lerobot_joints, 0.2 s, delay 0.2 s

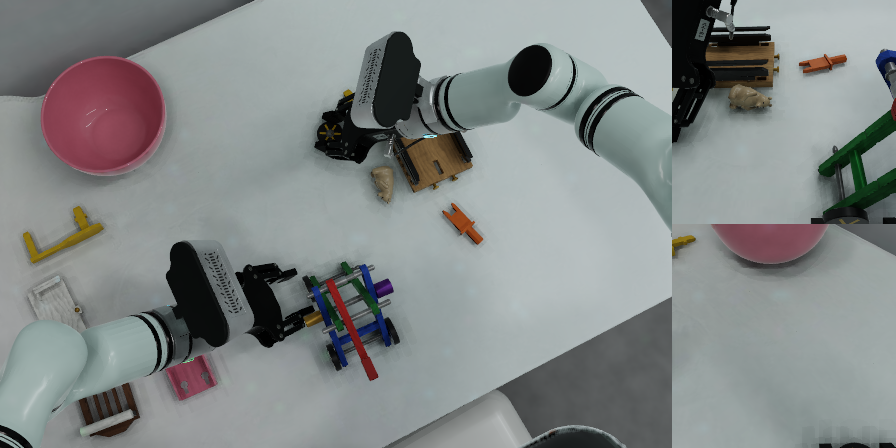R joints 45 108 -115 -22 105 37 -82, 477 -119 16, 41 50 -76, 76 -65 -1, 32. L joints -46 -98 156 48 40 39 -73, 314 15 43, 0 -69 -73, -100 4 -4, 40. Camera 171 35 949, 21 -11 -97, -47 -88 0
{"right_j1.pos": 45.4, "right_j2.pos": 108.4, "right_j3.pos": -114.8, "right_j4.pos": -21.6, "right_j5.pos": 105.1, "right_j6.pos": 36.7, "right_j7.pos": -81.8, "right_grip.pos": 51, "left_j1.pos": -46.3, "left_j2.pos": -97.9, "left_j3.pos": 156.0, "left_j4.pos": 47.9, "left_j5.pos": 40.0, "left_j6.pos": 38.8, "left_j7.pos": -72.5, "left_grip.pos": 64}

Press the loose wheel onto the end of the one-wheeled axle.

{"right_j1.pos": 44.1, "right_j2.pos": 106.4, "right_j3.pos": -116.9, "right_j4.pos": -26.6, "right_j5.pos": 102.9, "right_j6.pos": 36.5, "right_j7.pos": -76.1, "right_grip.pos": 0, "left_j1.pos": -45.9, "left_j2.pos": -95.8, "left_j3.pos": 157.3, "left_j4.pos": 51.7, "left_j5.pos": 40.8, "left_j6.pos": 36.9, "left_j7.pos": -74.7, "left_grip.pos": 72}
